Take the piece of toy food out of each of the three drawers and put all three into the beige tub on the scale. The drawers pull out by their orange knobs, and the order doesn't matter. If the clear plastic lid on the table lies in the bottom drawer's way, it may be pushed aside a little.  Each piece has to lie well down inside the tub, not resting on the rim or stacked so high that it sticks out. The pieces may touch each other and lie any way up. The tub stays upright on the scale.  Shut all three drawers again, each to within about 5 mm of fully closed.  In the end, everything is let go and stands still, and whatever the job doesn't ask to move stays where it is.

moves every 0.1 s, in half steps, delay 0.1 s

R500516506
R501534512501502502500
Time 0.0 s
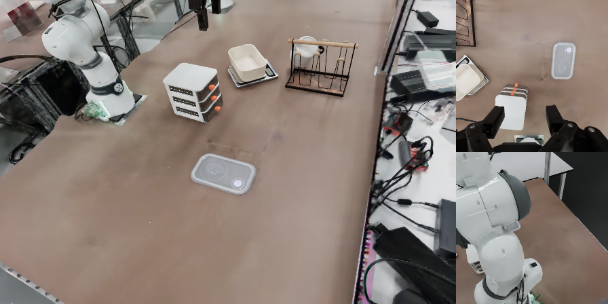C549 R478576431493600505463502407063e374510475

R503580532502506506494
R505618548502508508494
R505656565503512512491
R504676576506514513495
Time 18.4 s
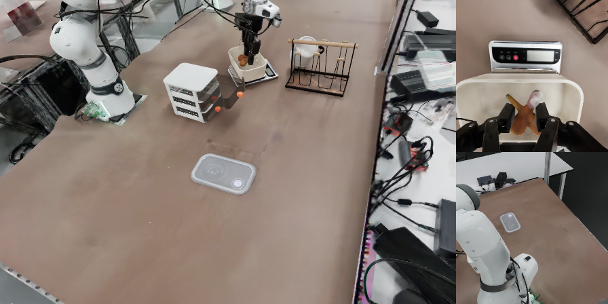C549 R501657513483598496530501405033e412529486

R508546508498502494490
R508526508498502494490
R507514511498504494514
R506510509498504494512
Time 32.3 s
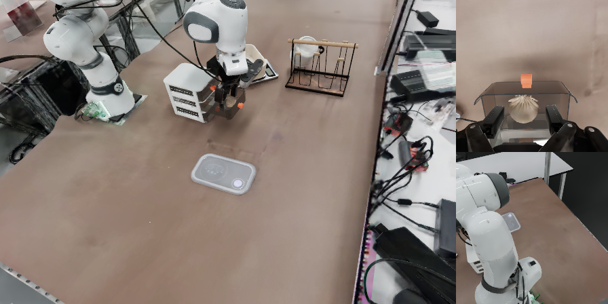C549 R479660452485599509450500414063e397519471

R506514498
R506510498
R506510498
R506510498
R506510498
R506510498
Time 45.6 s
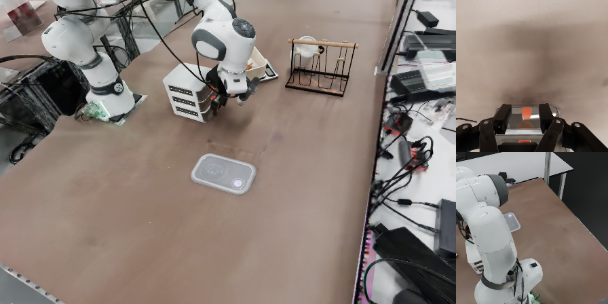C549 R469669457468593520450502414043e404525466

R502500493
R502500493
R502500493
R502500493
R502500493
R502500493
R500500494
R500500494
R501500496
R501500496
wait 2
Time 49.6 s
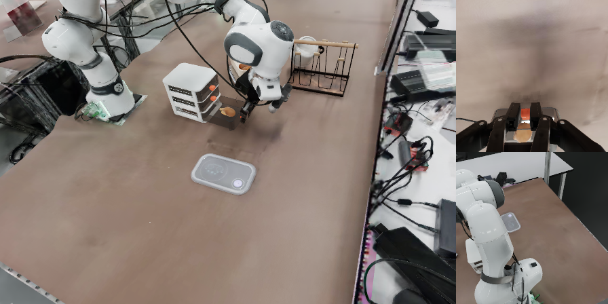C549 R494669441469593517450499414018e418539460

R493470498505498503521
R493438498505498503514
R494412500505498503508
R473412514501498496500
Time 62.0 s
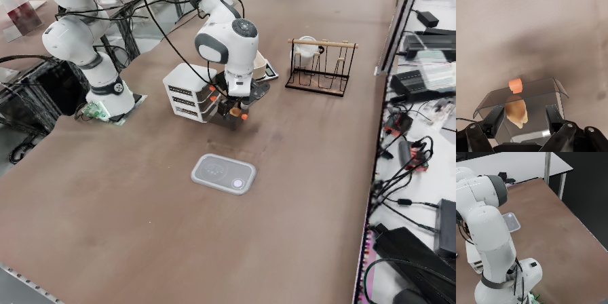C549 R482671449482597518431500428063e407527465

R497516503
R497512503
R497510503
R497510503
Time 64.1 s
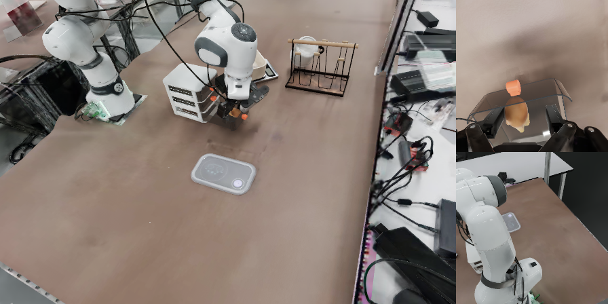C549 R482674449482597518430500429063e408528465

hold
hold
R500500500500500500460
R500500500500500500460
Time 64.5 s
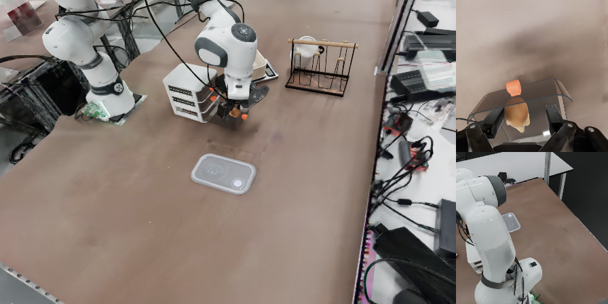C549 R482674449482597518430501429062e408528465

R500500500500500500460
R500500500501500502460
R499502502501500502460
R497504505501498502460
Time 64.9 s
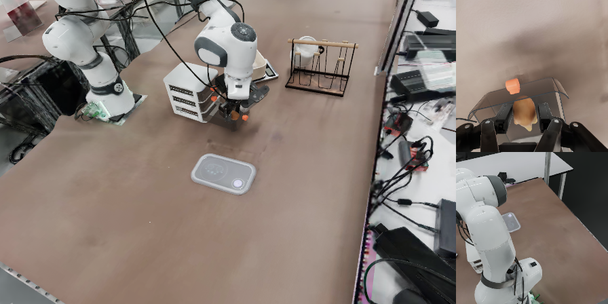C549 R482673448482597518430501429038e408528465

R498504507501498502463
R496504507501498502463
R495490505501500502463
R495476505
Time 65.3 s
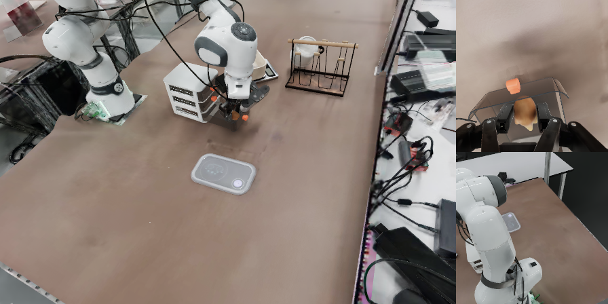C549 R482673448483597518430501429037e408527465

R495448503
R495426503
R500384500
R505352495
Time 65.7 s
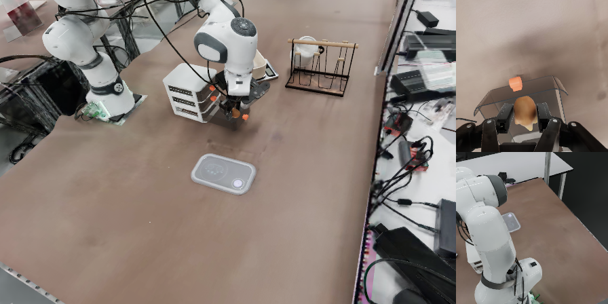C549 R483669449483597518430501428037e406526466

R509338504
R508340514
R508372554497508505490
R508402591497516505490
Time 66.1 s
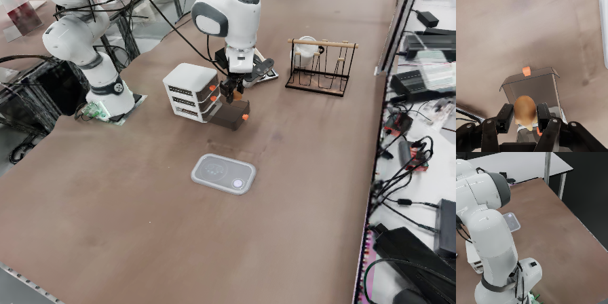C549 R486648449484597519431503428037e399520469

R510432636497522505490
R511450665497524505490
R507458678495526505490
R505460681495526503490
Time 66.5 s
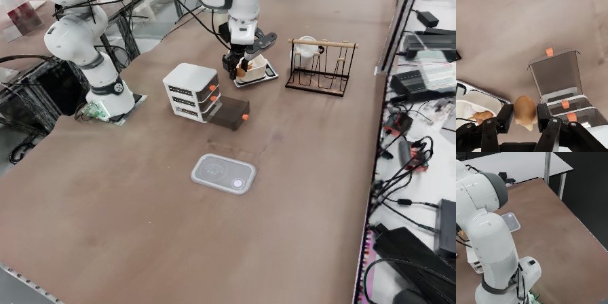C549 R491638469485597520426502433037e395517475

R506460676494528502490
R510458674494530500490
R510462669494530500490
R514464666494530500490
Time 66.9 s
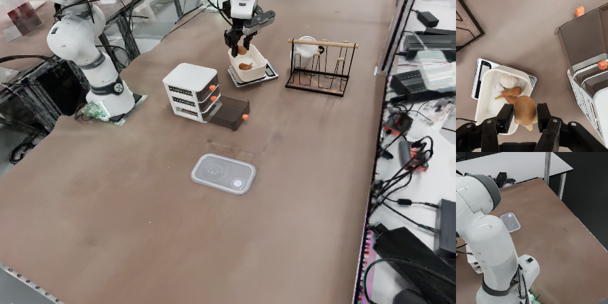C549 R494633498487597520419501441037e393516481

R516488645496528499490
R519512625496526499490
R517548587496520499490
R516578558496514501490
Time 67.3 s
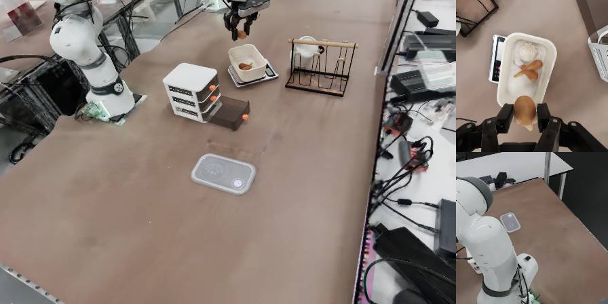C549 R495632522490598519413501450037e394516486

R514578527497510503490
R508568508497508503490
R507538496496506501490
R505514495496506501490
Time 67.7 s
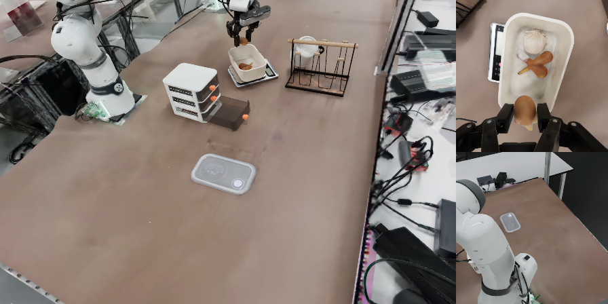C549 R497643528490597520412501453037e400520488

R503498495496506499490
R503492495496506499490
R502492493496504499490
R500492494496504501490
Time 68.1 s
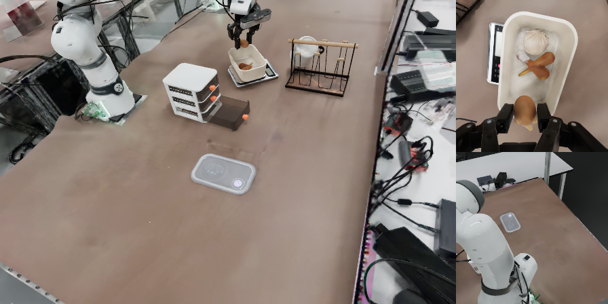C549 R497645528490597520412501453037e401520488

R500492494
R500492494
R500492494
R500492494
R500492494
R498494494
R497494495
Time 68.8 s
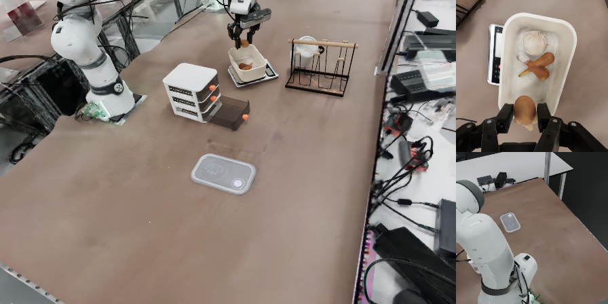C549 R498645527491598520411501455037e401520487

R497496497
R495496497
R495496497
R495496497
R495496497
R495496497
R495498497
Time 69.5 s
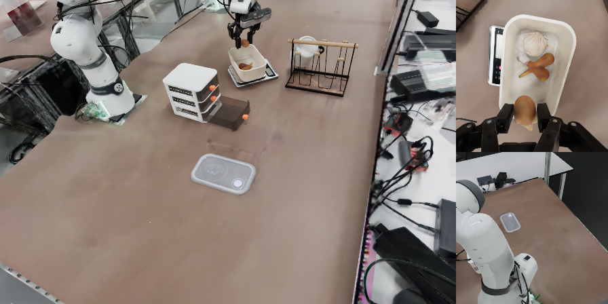C549 R498644527491598519411501455037e401520487

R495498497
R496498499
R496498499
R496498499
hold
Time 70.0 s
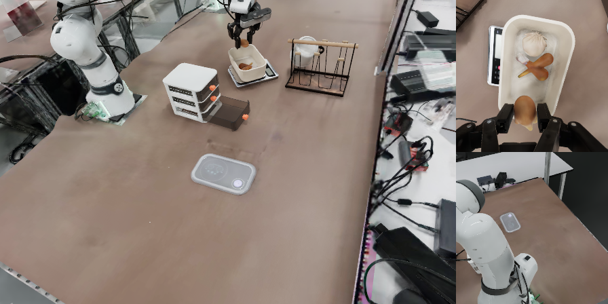C549 R497644527490598519411500455037e401520487

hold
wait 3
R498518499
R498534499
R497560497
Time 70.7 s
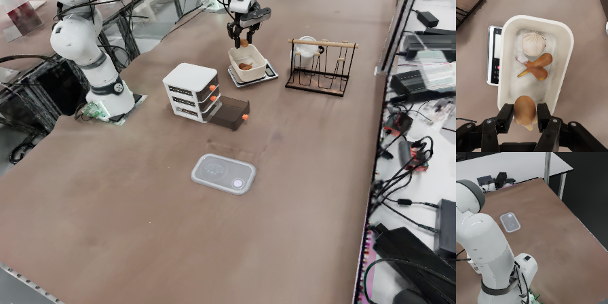C549 R497644527490598519411500455037e401520487

R501582498
R506598500
R511604501
R511590501
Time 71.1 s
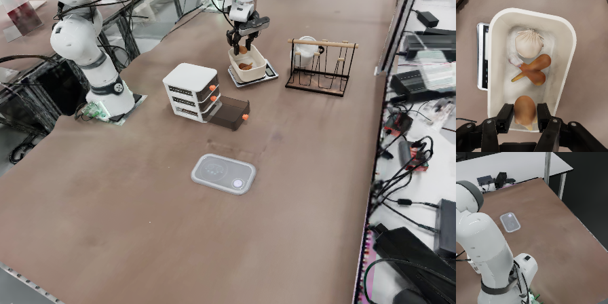C549 R495653526489598518411498455037e404522487

R513576503
R513550503
R513530503500498494490
R513518503500498494514
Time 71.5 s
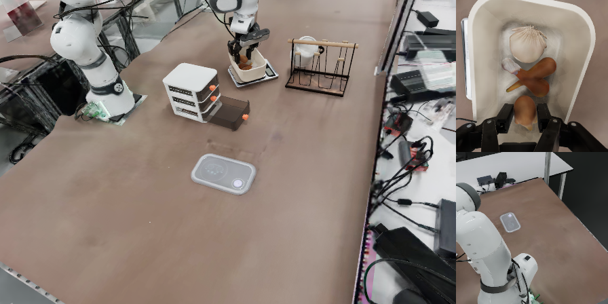C549 R495662526488598518410497456037e409526487

R513514501500498494509
R511514501500498494509
R511514501
R509514502
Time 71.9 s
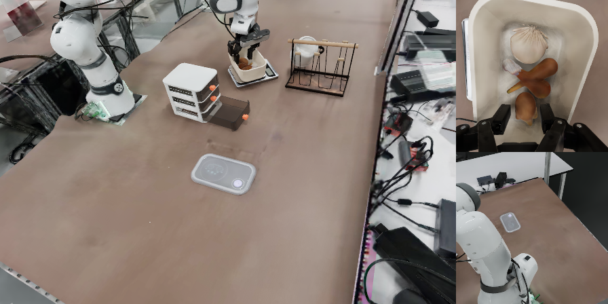C549 R496663526489598519410498456046e409526487

R509514502
R509514502
R509514502
R509514502
R509514502
R504514501
R502512501
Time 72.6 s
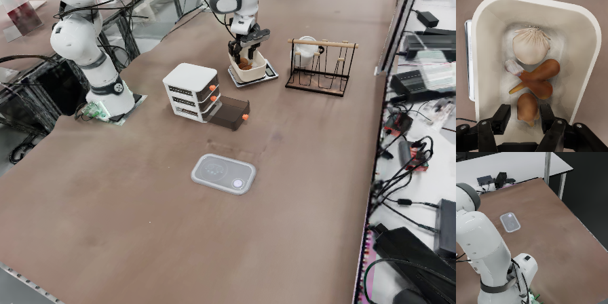C549 R496663526490598519410499456046e409526487

R502508499
R502504499
hold
hold
hold
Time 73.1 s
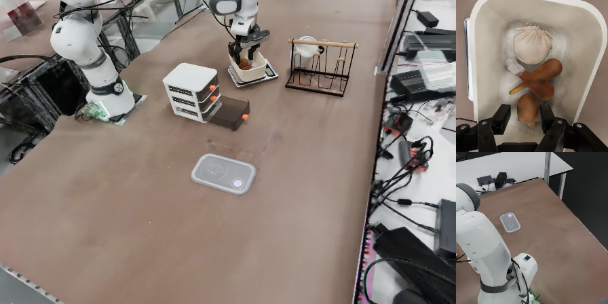C549 R497664527491598519410500456046e409526487

R501502498
hold
hold
hold
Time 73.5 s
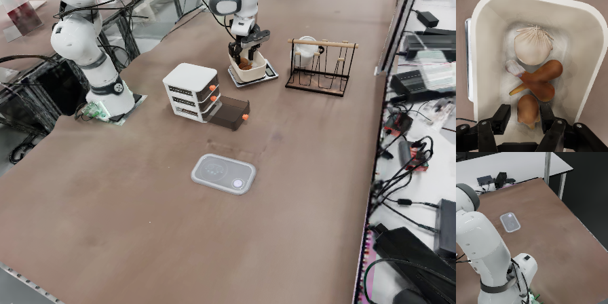C549 R497664526491598518411500455046e409526488

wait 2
R494482502
R488466501
R486420502
R484378500
R484348494
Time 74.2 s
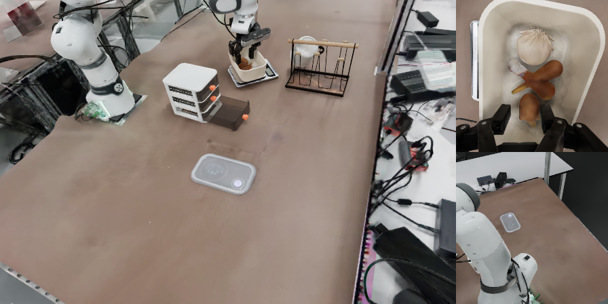C549 R497661526492598518411501455046e407525488

R486334487
R496366462504498507500
R508406438506494509500
R524468396509484512500
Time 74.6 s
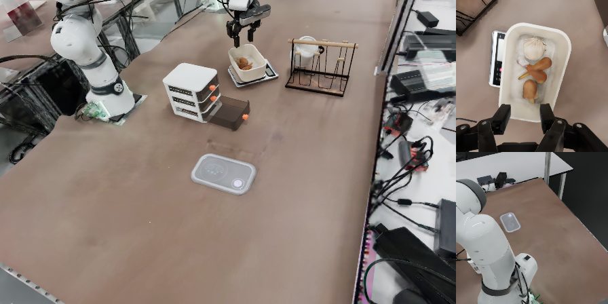C549 R498640524493598517412502453046e399519487

R537512368512478513500
R541538346514474515500
R543550337515470517500
R545554337515470517500
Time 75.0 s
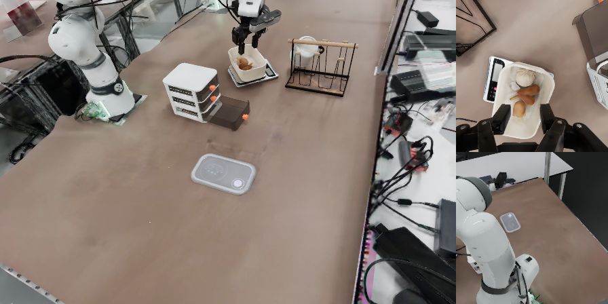C549 R502640502487597518418500443046e402521481

R549552338515468517500
R549554338514468515500
R546556334512466515500
R533560338512466513500
